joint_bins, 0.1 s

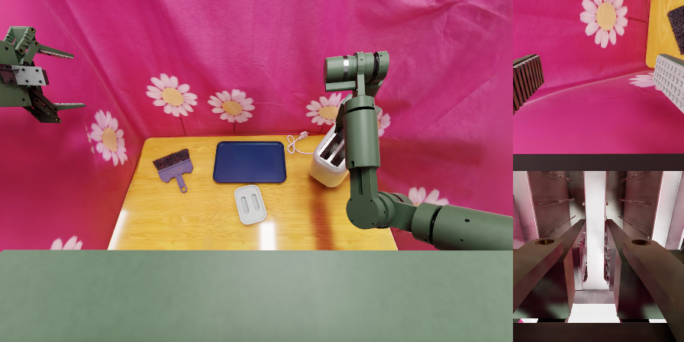R joints -51 119 96 -79 140 -104 38, 543 -308 170, 21 -18 -96, 66 75 0, 12. L joints 88 -102 -71 -130 -83 -23 -2, 459 397 471, 78 -2 -62, -62 2 -78, 85. Camera 63 7 745, 53 0 -85, 0 -100 0

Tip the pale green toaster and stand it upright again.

124 129 123 124 126 129 131 0 128 128 128 128 128 128 128 255
